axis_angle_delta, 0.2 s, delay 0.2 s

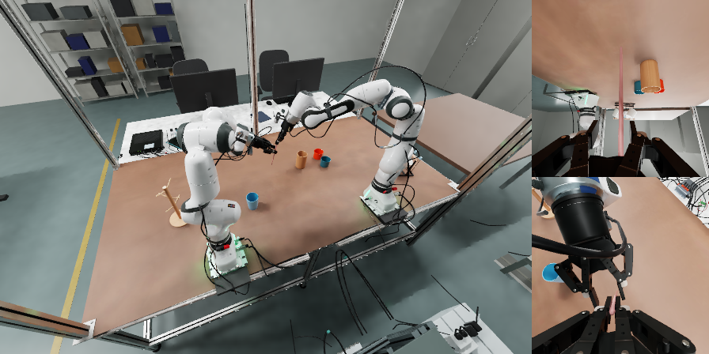R 420 33 335, 17 39 -90, 87 -49 -5, 9. L 411 49 285, -22 -83 -51, 97 -25 -1, 50. Camera -558 478 1093, 66 -25 -71, -35 -94 0

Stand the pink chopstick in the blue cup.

right gripper: 0.0
left position: 0.6 -1.6 -0.5; rotation: -0.76 0.40 0.52 0.7; gripper: 1.0
